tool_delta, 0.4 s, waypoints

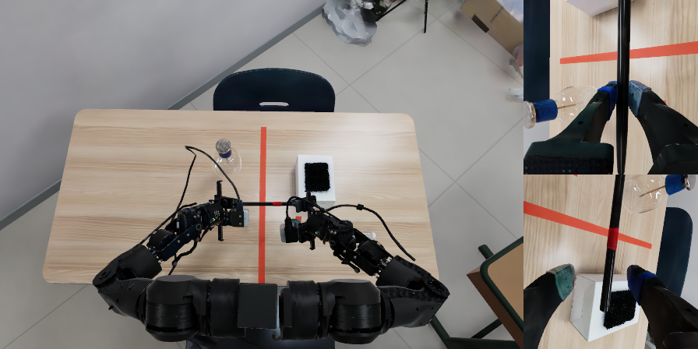R 96 1008 292, -53 68 50, -13 -65 75, 49. L -51 1032 320, 58 67 46, 1 56 -83, 11. Camera 1179, 1 93 37, 100 -1 0

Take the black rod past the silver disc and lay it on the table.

R487497465500499500501 L468464477505490487489
